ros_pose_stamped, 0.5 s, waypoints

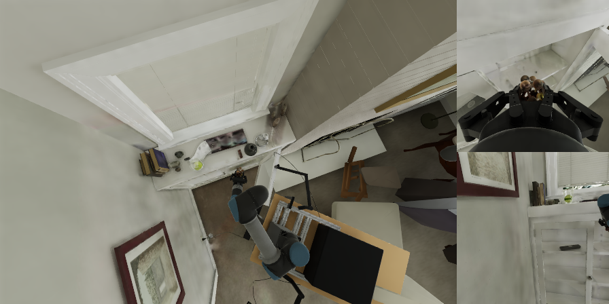R 472 -334 -180, 16 -74 -65, -98 -21 0, 46. Camera 513 -188 1393, 7 -17 -98, -92 -38 0
pose: {position: {x: 0.4716, y: -0.3336, z: -0.1798}, orientation: {x: 0.706, y: -0.571, z: 0.325, w: 0.264}}
gripper: {position: 0.0460}

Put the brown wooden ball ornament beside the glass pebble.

pose: {position: {x: 0.4707, y: -0.3623, z: -0.3196}, orientation: {x: 0.714, y: -0.558, z: 0.332, w: 0.260}}
gripper: {position: 0.0068}
